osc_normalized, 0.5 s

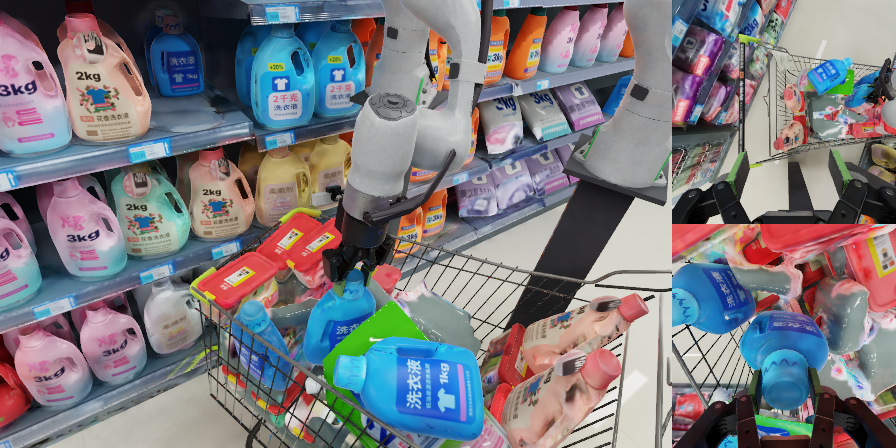R 555 -57 889, 7 -4 -100, -92 39 -8, 53. L 349 342 1405, 48 0 -88, 2 -100 2, 88. Camera 1058 193 1454, -68 -40 -61, -56 83 8

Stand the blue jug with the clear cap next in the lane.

[0.001, 0.000, 0.631, 0.016, 0.062, 0.003, 0.72, 0.000, 0.000, 0.000, 0.000, 0.000, 0.000, -1.00]
